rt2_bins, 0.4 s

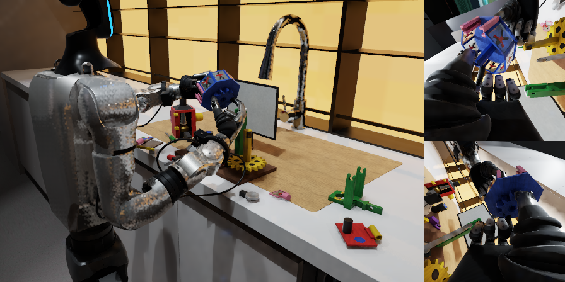R 316 -55 193, 15 69 71, -99 7 14, 44, tips -9 -67 143, -8 -126 145, 3 -82 91, 19 -84 92, 32 -91 85. L 325 -3 227, -27 -93 24, 96 -25 12, 27, tips -3 82 138, -2 123 140, 6 89 85, 19 95 84, 32 100 78. Camera -221 -670 378, 60 73 -33, 77 -64 0

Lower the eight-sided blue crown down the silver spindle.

0 128 128 128 128 128 128 255 128 128 128 128 128 128 128 128 128 128 128 128 128 128 128 128 127 129 128 128 128 172 128 128 128 128 128 128 128 128 128 128 128 128 128 128 128
